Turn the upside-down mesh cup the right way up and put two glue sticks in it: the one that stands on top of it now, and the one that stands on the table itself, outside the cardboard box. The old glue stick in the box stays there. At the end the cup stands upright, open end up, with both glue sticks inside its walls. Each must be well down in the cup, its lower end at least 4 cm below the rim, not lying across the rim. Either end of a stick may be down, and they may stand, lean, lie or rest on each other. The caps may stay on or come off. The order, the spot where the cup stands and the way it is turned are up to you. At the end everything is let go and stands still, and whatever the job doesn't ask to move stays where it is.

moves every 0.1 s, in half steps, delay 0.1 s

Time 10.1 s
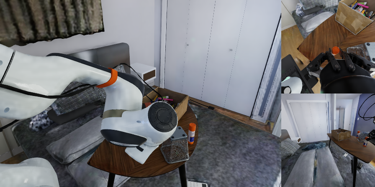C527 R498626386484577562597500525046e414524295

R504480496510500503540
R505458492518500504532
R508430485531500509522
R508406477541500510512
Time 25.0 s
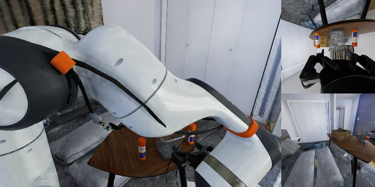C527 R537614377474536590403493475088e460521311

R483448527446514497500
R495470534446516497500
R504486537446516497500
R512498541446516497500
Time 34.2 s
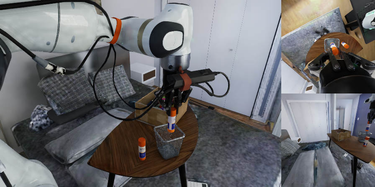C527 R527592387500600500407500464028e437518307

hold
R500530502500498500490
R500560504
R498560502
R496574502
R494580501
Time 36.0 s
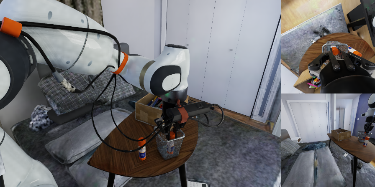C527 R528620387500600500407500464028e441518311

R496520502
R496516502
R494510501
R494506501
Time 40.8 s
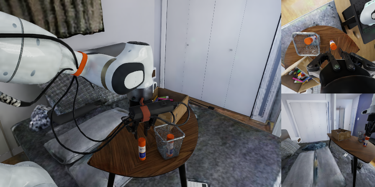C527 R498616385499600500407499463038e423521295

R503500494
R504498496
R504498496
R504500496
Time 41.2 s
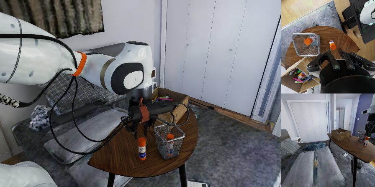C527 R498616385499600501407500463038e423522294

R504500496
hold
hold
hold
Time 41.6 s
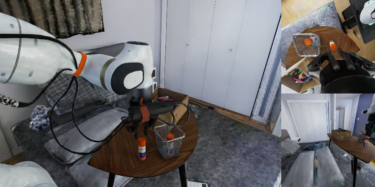C527 R498616385500600500407500464038e423522294

hold
R502512498500498500517
R504522498500498500517
R504528496500498500513
R504528496
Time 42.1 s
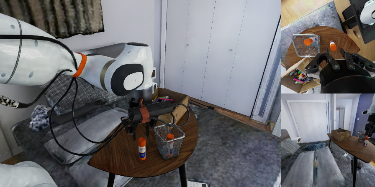C527 R498618384500600501407500464055e423522295

R506526499
R506524501
R508524501
R508526501
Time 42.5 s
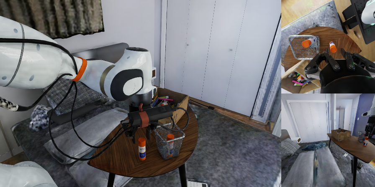C527 R498621384500600501407501464055e423522295

R508520503
R508514503
R508510503
R506506503
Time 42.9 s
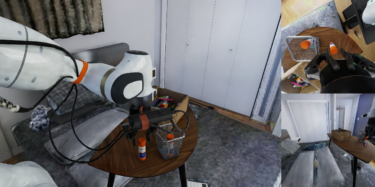C527 R498623384500600501407500464055e423521295

R506506503
R506506503
R506504503
R504502502
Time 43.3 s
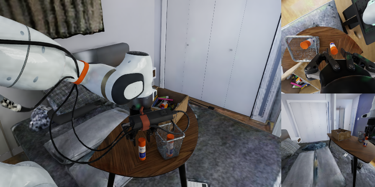C527 R499624384500600500407500463055e424521296

R504498502
R502496502
R502494502
R500494502
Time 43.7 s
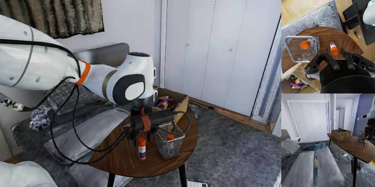C527 R499624384500600500407500463055e424521296

hold
hold
hold
hold
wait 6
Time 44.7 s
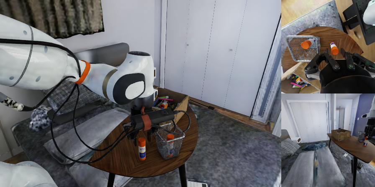C527 R499623384500600501407500463055e425521296

hold
hold
R500500500500500500460
R500500500500500500460
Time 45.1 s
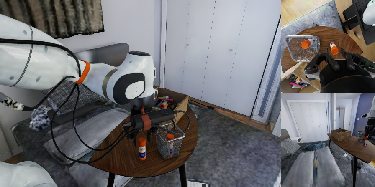C527 R499623384500600500407500463051e425521296

R500500500500500500460
R500500500500500500460
R500500500500500500470
R500500500500500500473
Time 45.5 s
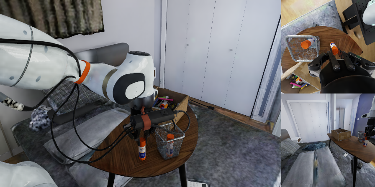C527 R499623384500600500407500463028e425521296

R500476500500500500473
R500454500500500500473
R502416500
R502386500
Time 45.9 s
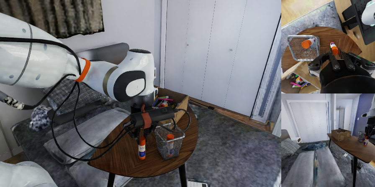C527 R499619384499600499407498462028e424521295

R504362502
R508352503
R527358513
R546368521500502498490
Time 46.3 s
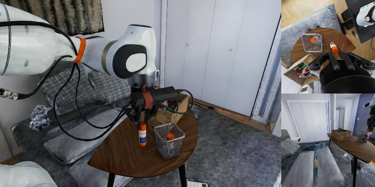C527 R501599384499600500407499462028e423522294

R567408533
R582446542
R588478547
R567496537
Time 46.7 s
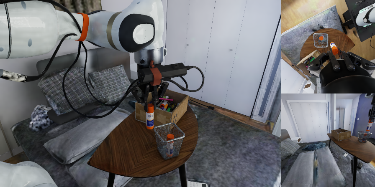C527 R510586388501600501407501464028e428520297

R559506532498500502490
R549506529
R546504527
R544502524
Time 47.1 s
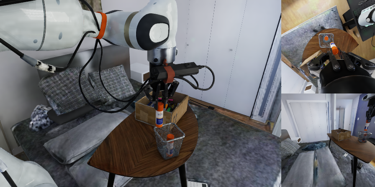C527 R517588391499600499406499465028e435519304

R540502522
R532502519
R526506519
R522508518
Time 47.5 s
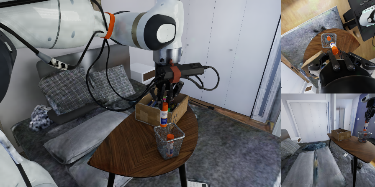C527 R521589393498600498406498465028e438518307

R521512516
R521514514
R521512514
R517508512
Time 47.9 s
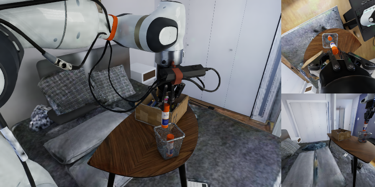C527 R522591394498600498406498465028e439518308

R513504511504498496490
R511500509504498496490
R511498509504498496490
R511498509504498496490
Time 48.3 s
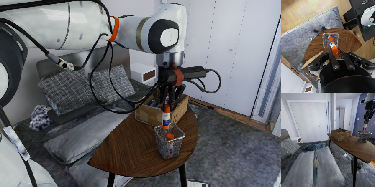C527 R523592394498600498406498465028e440518309

R511498509504498496490
R507498509
R503500506
R499500506
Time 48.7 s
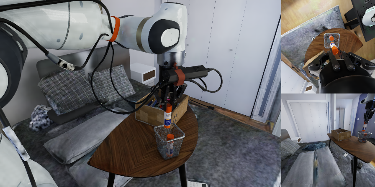C527 R524592394500600500407500464028e439518309

R497502506
R498502504
hold
hold
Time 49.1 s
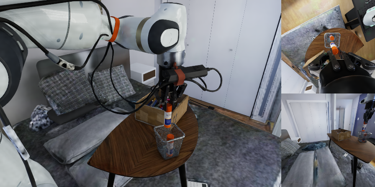C527 R524592395500600500407500464028e439518309

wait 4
R496530502
R496560504
R496562502
R494578499
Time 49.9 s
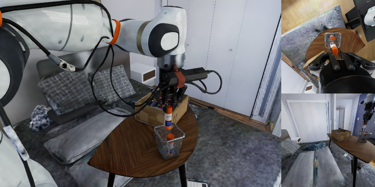C527 R525597395500600500407500464028e440518310

R494584499
R492588499
R490568497
R490560497
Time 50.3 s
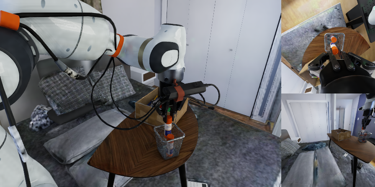C527 R525609395500600499407500464028e442518312

R490550499
R490546499
R490544499
R490538499
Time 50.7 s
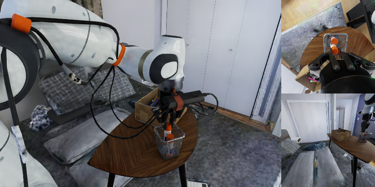C527 R525616395500600499407500464028e443518313

R492528501
R492524501
R492522501
R490522501
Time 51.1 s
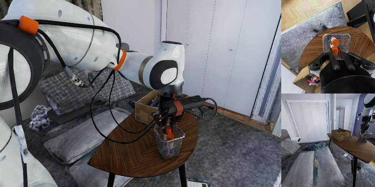C527 R525619395500600499407500464028e444518314

R490524501
R490524501
R490518501
R490512501
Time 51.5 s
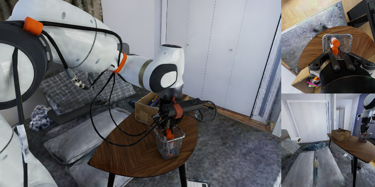C527 R525622395500600499407500464028e444518314

R490506501
R490504501
R492502499
R492502499
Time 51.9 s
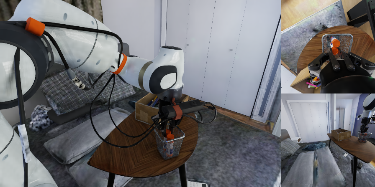C527 R525623396500600500407500464028e444518314

R494502499
R494502499
R494502497
R494502497
R496502496
R496500496
R498500496
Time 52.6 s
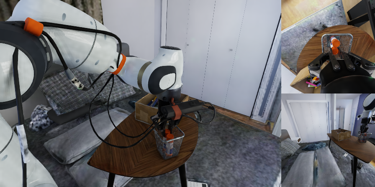C527 R524623396500600500407500464028e444518314

hold
hold
hold
R500500498500500500514
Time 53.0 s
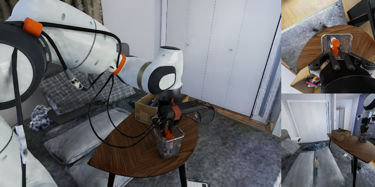C527 R524623396500600500407500464028e444518314

R500500498500500500510
R500500498500500500510
hold
R504474502
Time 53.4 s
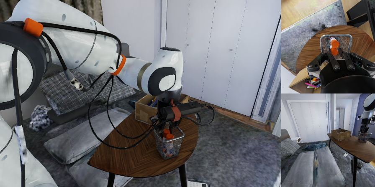C527 R523624395499600500407499464038e444518313

R506456505
R504426504
R504402502
R502386502
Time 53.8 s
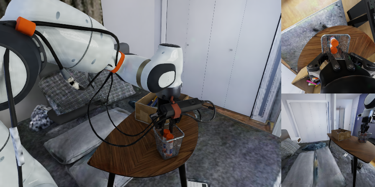C527 R524617395500600501407501464038e442518312

R504382502
R504396502
R504414502
R504446502
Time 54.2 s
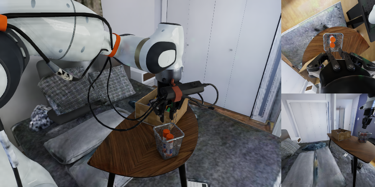C527 R523601395501600502407502464038e439518309

R504470502
R504486502
R504492502
R506494503
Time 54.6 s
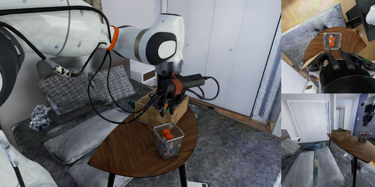C527 R523598395500600501407501464038e439518308

R508498505
R508500505
R506502503
R504502502
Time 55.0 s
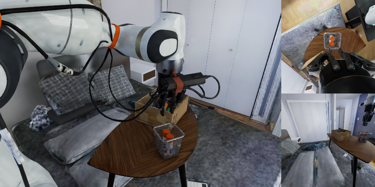C527 R524598395500600501407500464038e439518309

hold
hold
hold
hold
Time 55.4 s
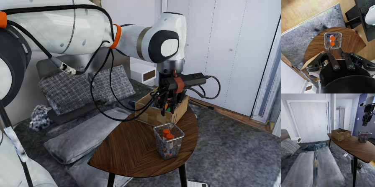C527 R524598396499600501407500464038e440518310

hold
hold
hold
hold
